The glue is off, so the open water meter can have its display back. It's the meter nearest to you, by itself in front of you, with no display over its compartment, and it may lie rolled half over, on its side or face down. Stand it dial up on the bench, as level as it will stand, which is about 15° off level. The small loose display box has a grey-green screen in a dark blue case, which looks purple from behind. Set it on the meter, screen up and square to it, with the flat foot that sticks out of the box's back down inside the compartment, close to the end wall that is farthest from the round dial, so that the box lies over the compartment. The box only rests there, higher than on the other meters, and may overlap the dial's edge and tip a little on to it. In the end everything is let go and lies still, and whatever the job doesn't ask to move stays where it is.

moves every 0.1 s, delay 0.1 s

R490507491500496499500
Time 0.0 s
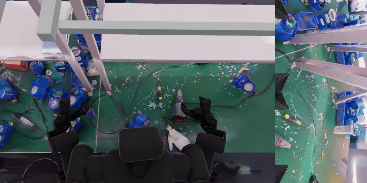C570 R585786347475557578595501530108e585774222 L422789344519559579597500476108e432777224

R480513482500492498500
R475519475498490498500
R475520474498490498500e509476464
R475520475499490498500e513472466
R477522474498491497500
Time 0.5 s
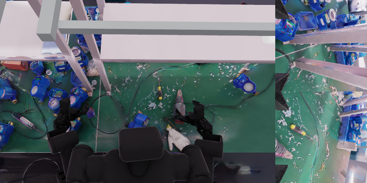C570 R573792338465557574589496545108e586765209 L422789344519559579597500476108e432777224

R476522473497491498500
R475520474498490498500
R476520475498490498500e519472483
R476521474498490498500e522472486
R476521473498489497500
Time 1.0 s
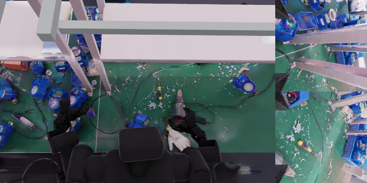C570 R561800327455560567580493560108e591754198 L422789344519559579597500476108e432777224

R476520474498490498500
R475519475499490498500
R475520474499490498500
R475519474498491498500
R475519475498491498500
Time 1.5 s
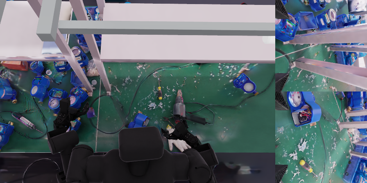C570 R549809315448563558568490573108e597746195 L422789344519559579597500476108e432777224

R474518475499490498500
R476518475499490498500
R475518475498490498495
R475518475499490498495
R477515478499491499500
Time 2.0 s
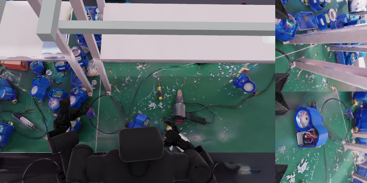C570 R538817305442565548555488583107e601743196 L422789344519559579597500476108e432777224

R485510485499494499500
R488508489500495499500
R488508489500495499500
R488508489500495499500
R490506492500496499500
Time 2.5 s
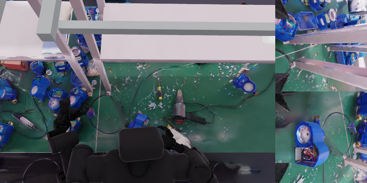C570 R530822297438567541545487588103e604744199 L422789344519559579597500476108e432777224

R492505493
R494504495500498500500
R495504495499498500500
R496504496500498499500
R496504496500498499500
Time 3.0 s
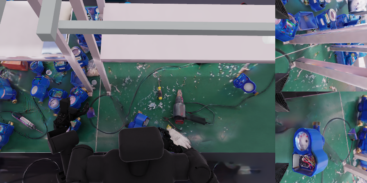C570 R527824295437568539542488590103e605744199 L422789344519559579597500476108e432777224

R495504495500498500500
R496503496
R498502498
hold
hold
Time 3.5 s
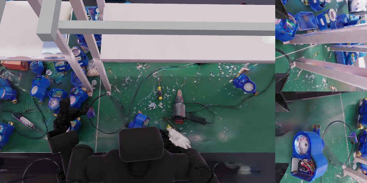C570 R525825293437568537540487591103e604746200 L422789344519559579597500476108e432777224

hold
R494506512
R488512525500500499500
R489508523
R485510519
R481518517
R477522517
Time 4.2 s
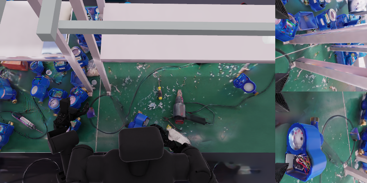C570 R519832303437569537540487591103e600757207 L422789344519559579597500476108e432777224

R477522515
R484515510
R490508507
R496503503500501500460
R498501501500501500460
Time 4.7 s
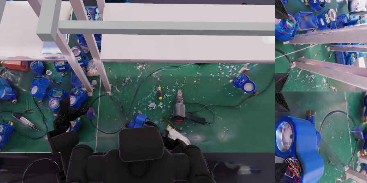C570 R512839307437568537540487591101e595764213 L422789344519559579597500476108e432777224

R499500500499501500460
R500499502500501500460
R500499502500500500460
R501499501500500500460
R500484501
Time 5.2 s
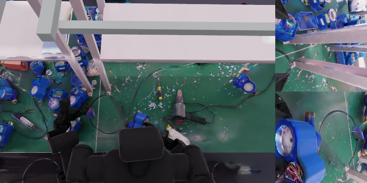C570 R512839307437569537540488591084e595765213 L422789344519559579597500476108e432777224

R500469500
R499467503500495496490
R502477505498490491490
R501483508497487489490
R500484511498486488490
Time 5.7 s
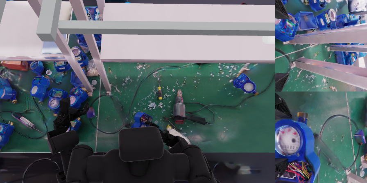C570 R515831306444579526529490595084e597767221 L422789344519559579597500476108e432777224

R499485512498486488490
R499486512498486488490
R499488512498485488490
R500491513498485487490
R501493514497486487490
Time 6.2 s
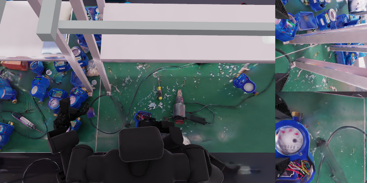C570 R517828308459591507505494600083e600772246 L422789344519559579597500476108e432777224

R499493514498486488490
R500493514498486487490
R500494513497486487490e490488562
R499494514497487487490e489483562
R501493515498486486490
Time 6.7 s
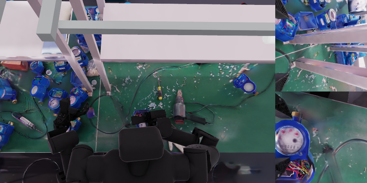C570 R519827312485598489478508597083e596769277 L422789344519559579597500476108e432777224

R499493514498487488490
R499492513498489489490
R500492512499491491490e486470545
R499492512500491491490
R499493510499490491490
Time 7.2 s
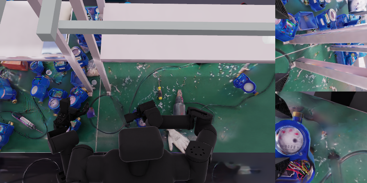C570 R520825316506598482463519591083e590757300 L422789344519559579597500476108e432777224

R499493509498491491490
R499495507499495495490e489483518
R499496505
R499497502
R499498500
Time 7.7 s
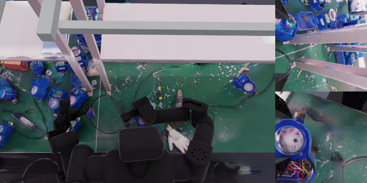C570 R520824318515597481457524587082e585750309 L422789344519559579597500476108e432777224

R499498500
R499498500
R499498500
R499498500
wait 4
R499500501498501508490
R498501501496502515490
R501502501494503517490
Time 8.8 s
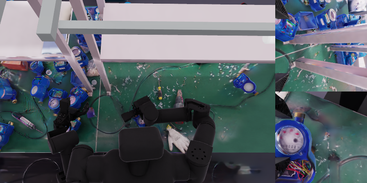C570 R518823319505598479455521587082e590751305 L422789344519559579597500476108e432777224

R500503499493503517490e535501478
R500502500494503517490e532499479
R502501502495503517490
R502502501497502510490
R504503500
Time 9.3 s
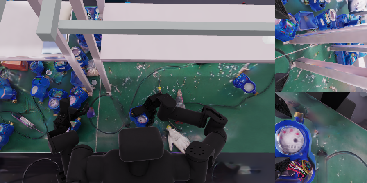C570 R517824319478593471452516586082e603753295 L422789344519559579597500476108e432777224

hold
hold
hold
R501503499499501502490
R501505500498501503490
